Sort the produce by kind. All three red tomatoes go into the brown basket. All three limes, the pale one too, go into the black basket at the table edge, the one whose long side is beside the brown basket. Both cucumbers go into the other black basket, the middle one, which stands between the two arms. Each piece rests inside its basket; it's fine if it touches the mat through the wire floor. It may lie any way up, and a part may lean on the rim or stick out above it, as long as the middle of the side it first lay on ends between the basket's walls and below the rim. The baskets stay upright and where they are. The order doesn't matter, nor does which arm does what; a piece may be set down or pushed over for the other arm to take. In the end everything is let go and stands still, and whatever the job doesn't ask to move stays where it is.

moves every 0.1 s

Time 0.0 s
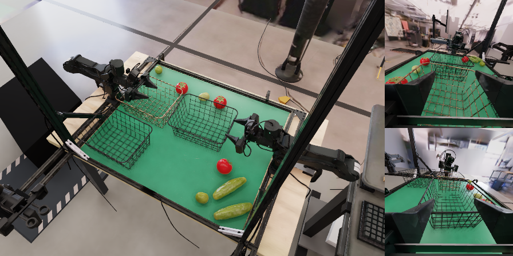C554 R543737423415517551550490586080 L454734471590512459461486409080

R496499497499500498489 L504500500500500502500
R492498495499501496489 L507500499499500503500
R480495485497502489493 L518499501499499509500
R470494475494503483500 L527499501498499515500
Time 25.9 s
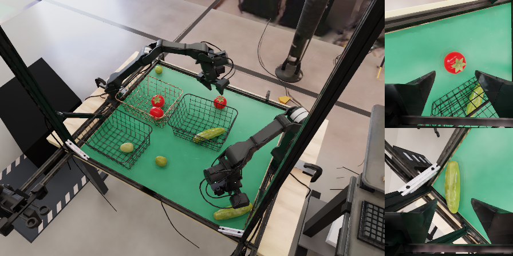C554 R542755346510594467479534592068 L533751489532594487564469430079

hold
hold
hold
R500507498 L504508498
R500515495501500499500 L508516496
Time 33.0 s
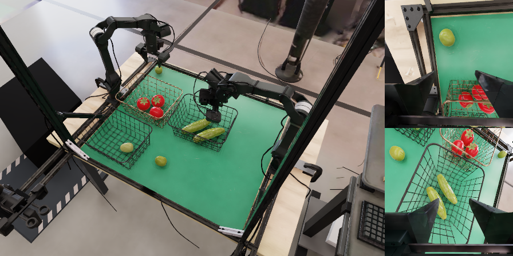C554 R518730444461589525509477597060 L448746535496600497588502452079

R501496498 L510527548502484499500
R500498499 L509523541501487499500
L507515528501492499500
L503510517501495499500
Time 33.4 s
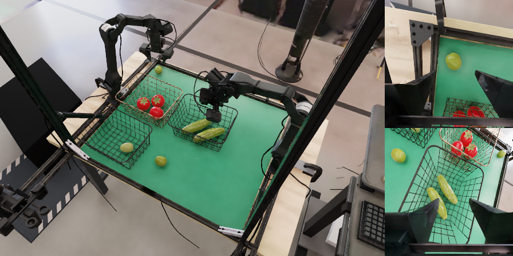C554 R518729443460588525511478597060 L451756552498600498595501469079

L502504507
L500502502
hold
hold
hold
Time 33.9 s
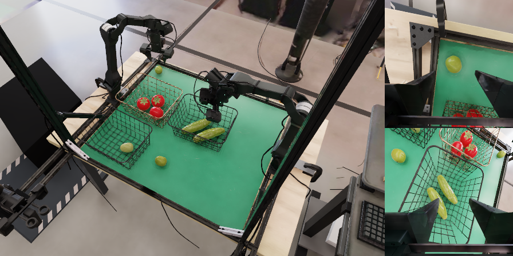C554 R518729443460588525511478597060 L451757553499600499596501471079

L500507500499496501490
L500515499499493501490
L499526499500488500493
L499533499500485500500
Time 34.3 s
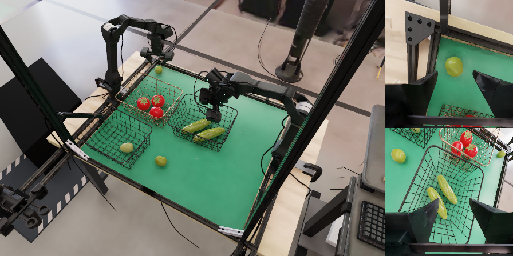C554 R518729443460588525511478597060 L451764553498600499598501482070

L499531500500488500500
L500524501500493500500
L500515500
L500509500
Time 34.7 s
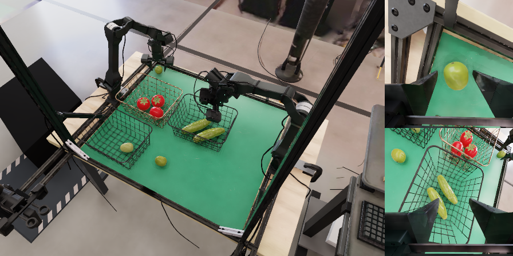C554 R518729443460588525511478597060 L451772553498600498600502491070

L500504500
hold
hold
hold
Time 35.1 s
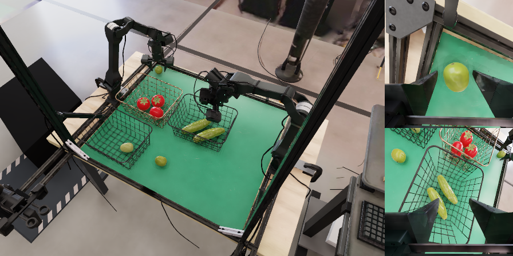C554 R518729443460588525511478597060 L451773553498600498600502491070

L500500500500500500460
L500500500500500500460
L500500500500500500460
L500500500500500500460
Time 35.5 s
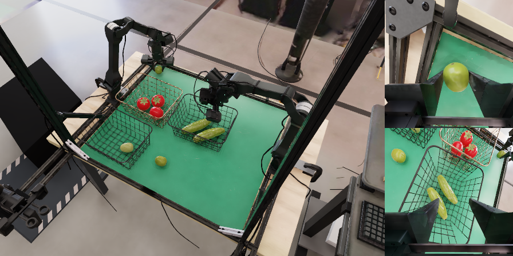C554 R518729443460588524511478597060 L451773553498600498600502491045

L500500500500500500460
L500500500500500500460
L500491498
L499482496
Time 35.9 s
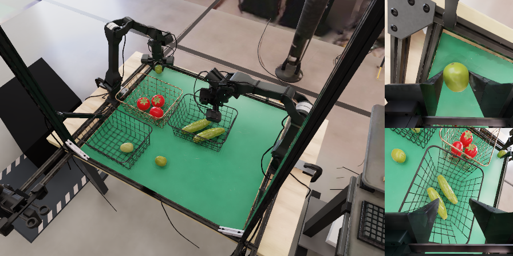C554 R518729443460588524511478597060 L451771553498600499600502491045

L497465483499503499490
L494453470499505498490
L491448458498507497490
L489449451498508497490
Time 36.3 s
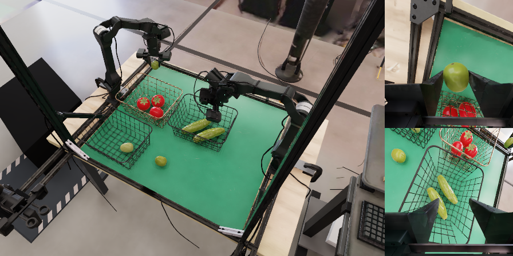C554 R518729443460588524511478597060 L448753540501600497599499484045

L487454446498509498490
L486457443498509498490
L484466439498509497490
L483473435498509497490
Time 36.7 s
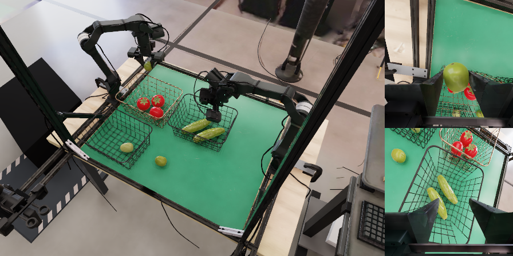C554 R518729443460588524511478597060 L444738520503600495596495473045

L480485433499509498490
L478491432499508498490
L476497432499508499490
L475499432499508500490
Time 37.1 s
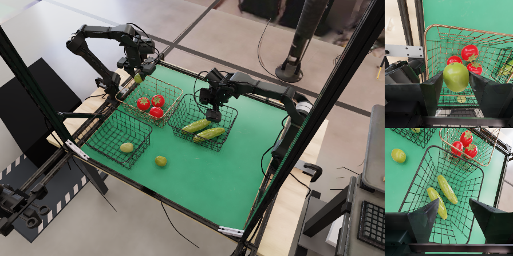C554 R518729443460588524511478597060 L434733489505600492591492460045

L474500432499509502490
L474499432499508502490
L474500433499509503490
L473502433499509503490
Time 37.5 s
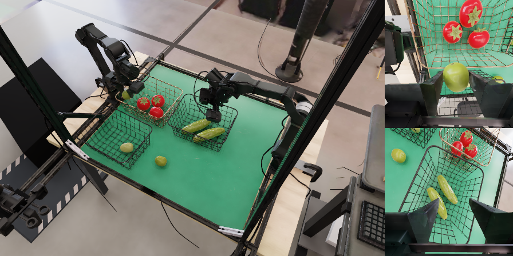C554 R518729443460588524511478597060 L424733461501600491586495449045

L474511434499509504490
L474518434499509505490
L477529438498509505490
L478535441497509504490
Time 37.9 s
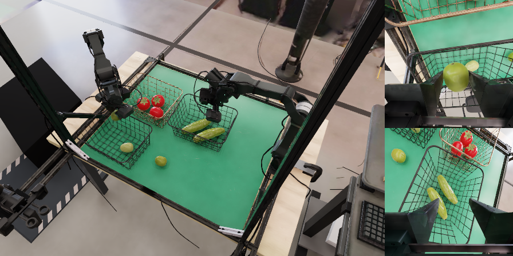C554 R518729443460588524511478597060 L415740438494599490580499440045

L481543446497509505490
L482547449498508505490
L486546460498507504490
L490542468498505503490
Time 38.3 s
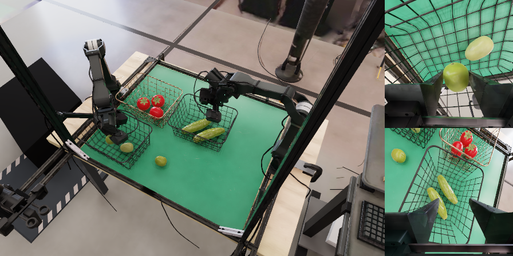C554 R518729443460588524511478597060 L408761417487598488572501430045

L494533481499503502490
L496526488499502501490
L498517494
L499512498
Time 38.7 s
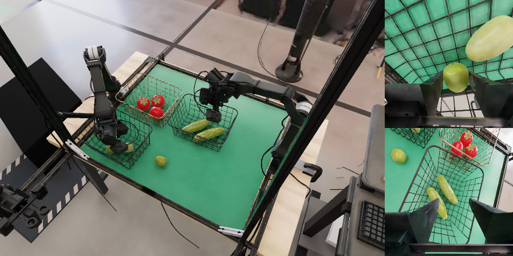C554 R518729443460588524511478597060 L407771413485598487570502429045

L500505500
hold
hold
hold
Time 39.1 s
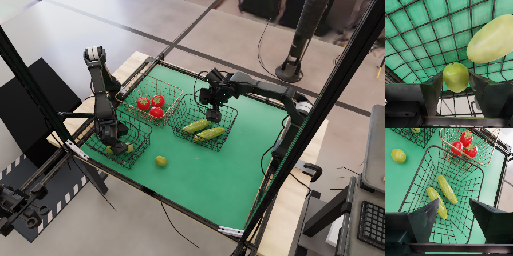C554 R518729443460588524511478597060 L407771413485598487570502429045

L500499500500501500525
L500499499500501500525
L501491500500501500522
L502483500500501499505
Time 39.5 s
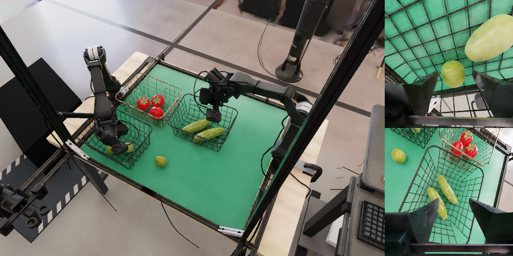C554 R518729443460588524511478597060 L407770412485598487570501428068

L516467496499511495500
L529455493499520492500
L543448489498529489500
L548450490500533487500
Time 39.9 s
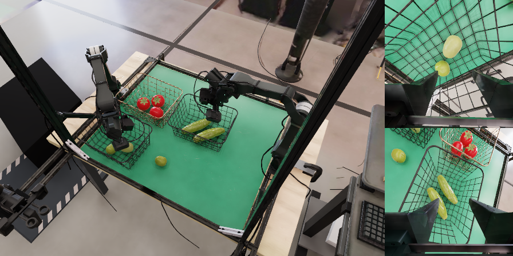C554 R518729443460588524511478597060 L416754410490599489551496414068

L553454487502535487500
L555458486503536487500
L559471484505535489500
L562483483507534489500
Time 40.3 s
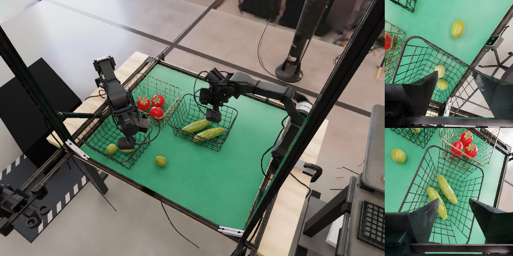C554 R518729443460588524511478597060 L442738403504600495496495400068

L557507485506530490500
L550524488504528492500
L537538492501522494500
L528542495500518495500
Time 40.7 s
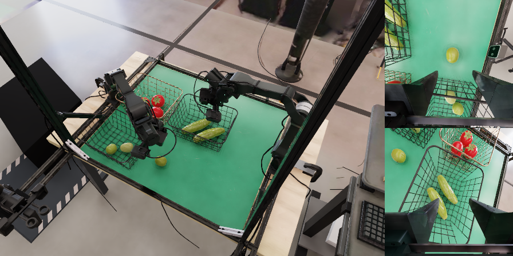C554 R518729443460588524511478597060 L459746400511599497464501407068

L517533498499511496500
L510521499500507498500
L505509500500503499500
L502502500
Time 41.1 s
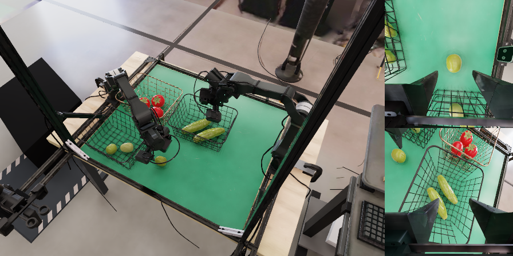C554 R518729443460588524511478597060 L464756399514599495455502411068

hold
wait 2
L501507499
L503515498
L505526498
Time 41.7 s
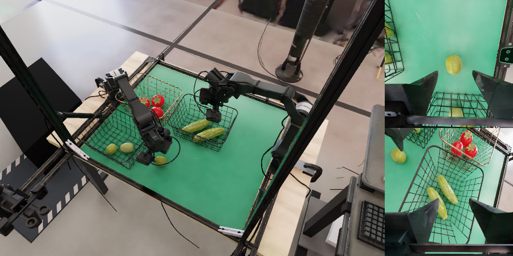C554 R518729443460588524511478597060 L464760398514599495455502411068

L507534498
L505531498
L503524499
L502515499
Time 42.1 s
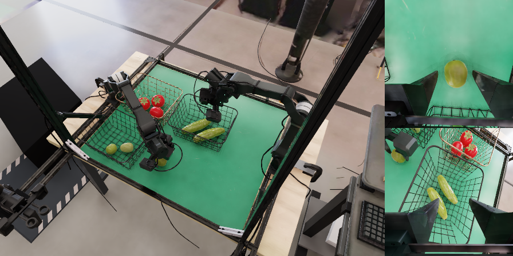C554 R518729443460588524511478597060 L466771398514599495455502411068

L501510499
L501505500
L500502501
hold
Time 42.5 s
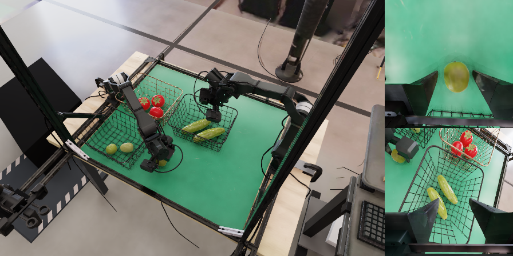C554 R518729443460588524511478597060 L466773398514599495455502411068

hold
hold
hold
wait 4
L500500499500500500460
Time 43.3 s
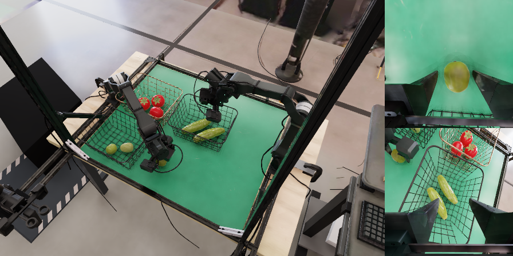C554 R518729443460588524511478597060 L466773398514599495455502411062

L500500500500500500460
L501499500500499500460
L500500500500500500460
L501500500500500500460
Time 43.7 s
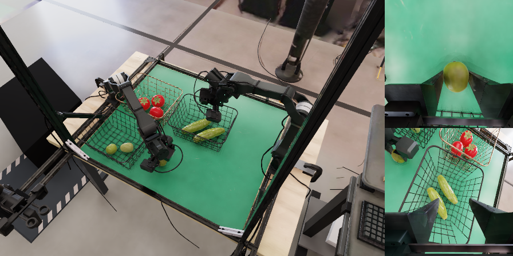C554 R518729443460588524511478597060 L466773398514599495455502411044

L500501500500500500460
L500491500
L499483501501501500490
L494461504502510501490
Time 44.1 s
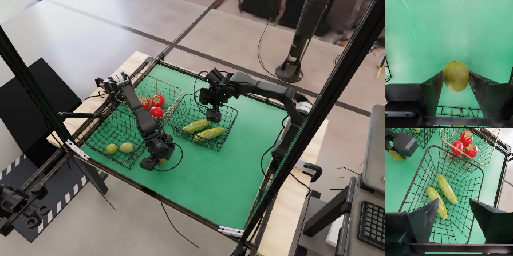C554 R518729443460588524511478597060 L466768398514599495453503412044

L490445507504517502490
L483435510505525502490
L479435514505528502490
L469447519504531502490
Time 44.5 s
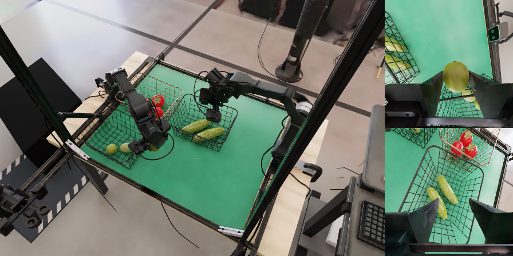C554 R518729443460588524511478597060 L459743403510599498426506433044

L461460524505531502490
L453487528505532502490
L448507531504532503490
L449529531503531503490
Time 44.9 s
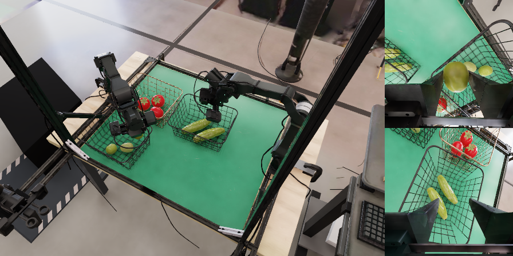C554 R518729443460588524511478597060 L443738412506600500406506467044

L451541528503531502490
L453549527502530502490
L455551526502528503490
L464546522502523502490
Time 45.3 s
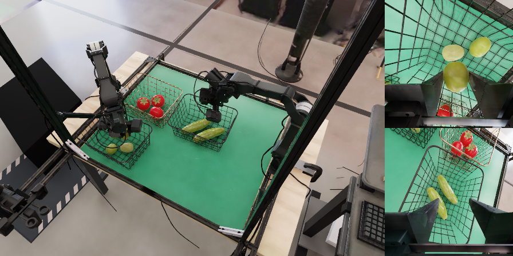C554 R518729443460588524511478597060 L422757425502600502401502512044

L471540517501519502490
L483531510500512501490
L491526505500506501490
L496517502
